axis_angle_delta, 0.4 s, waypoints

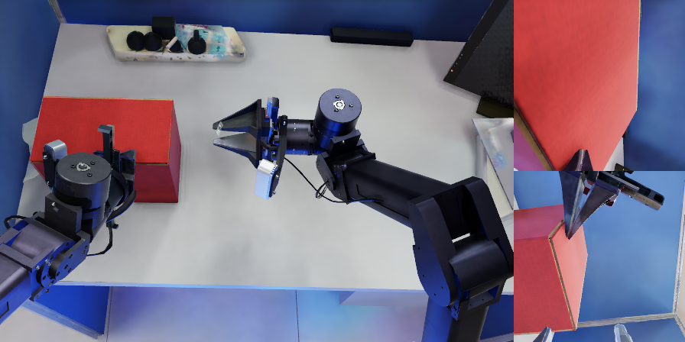R 390 19 195, 3 100 -1, 13 0 99, 39. L 359 162 174, 83 -20 -52, 51 -9 85, 0. Camera 6 4 868, 43 -5 -90, -1 -100 5

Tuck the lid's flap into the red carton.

right position: -0.6 0.0 0.0; rotation: 0.14 0.14 0.98 2.2; gripper: 4.0
left position: -0.4 0.2 -0.9; rotation: 0.46 0.87 -0.18 2.0
